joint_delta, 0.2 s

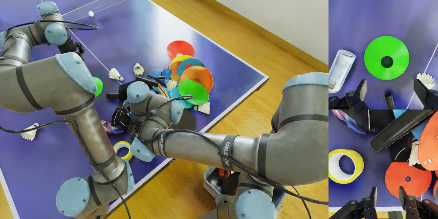R joints -21 -97 -114 -60 91 25, 291 101 113, 0 0 -100, 70 -72 0, 45. L joints -61 -115 -79 -78 90 -35, 636 507 184, -1 -1 -100, 90 -43 -1, 88. Camera -102 -10 922, 55 4 -83, 7 -100 0

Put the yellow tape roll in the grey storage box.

R518494491532492548499
